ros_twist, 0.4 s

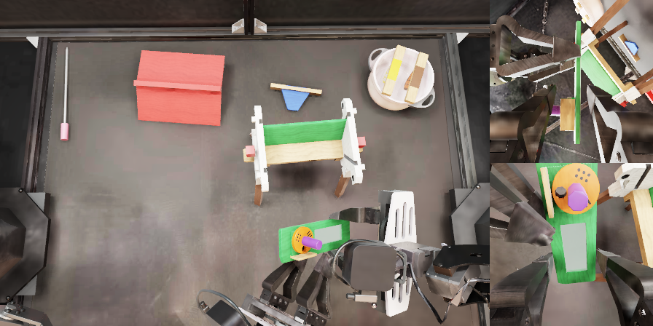R 6 -126 167, 20 60 -77, 97 -4 22, 46. L -25 -89 184, 91 -41 -8, 19 58 -79, 33. Camera 4 -1 705, 20 1 -98, -1 -100 -1

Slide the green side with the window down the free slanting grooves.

right_twist: {linear: {x: 0.000, y: 0.000, z: 0.000}, angular: {x: 0.00, y: 0.00, z: 0.00}}
right_gripper: {position: 0.000}
left_twist: {linear: {x: 0.020, y: -0.010, z: -0.003}, angular: {x: 0.00, y: 0.00, z: 0.00}}
left_gripper: {position: 0.034}
